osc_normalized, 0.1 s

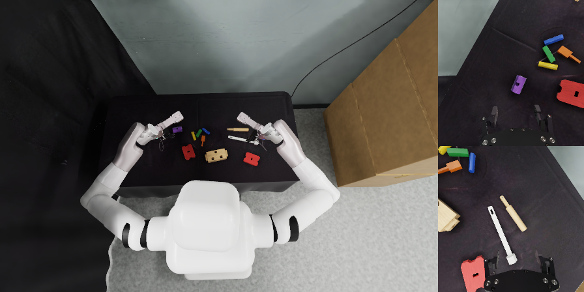R 480 -232 126, 42 20 -89, 77 -60 23, 71. L 513 225 138, 49 -17 -85, -76 -56 -33, 71. Camera 19 -23 1189, 35 -2 -94, -4 -100 1

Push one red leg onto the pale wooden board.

[-0.039, 0.000, 0.020, -0.037, 0.097, 0.046, -1.00, -0.033, 0.008, 0.005, 0.057, 0.096, -0.039, -1.00]
